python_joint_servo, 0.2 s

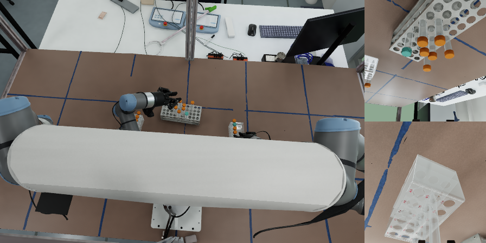R joints 17 -100 120 -42 71 227, 361 -308 130, 54 28 -79, -48 88 -1, 29. L joints -34 -119 -101 -148 -95 -204, 505 45 272, 47 -69 -54, 83 56 0, 36. Camera -151 -27 1394, 42 3 -91, 7 -100 0
right.servo_j([0.299, -1.745, 2.094, -0.728, 1.244, 3.958])
right.gripper.move(0.029)
left.servo_j([-0.600, -2.076, -1.760, -2.589, -1.651, -3.561])
left.gripper.move(0.036)

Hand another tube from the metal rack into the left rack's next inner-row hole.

right.servo_j([0.487, -1.663, 2.182, -1.022, 1.634, 3.783])
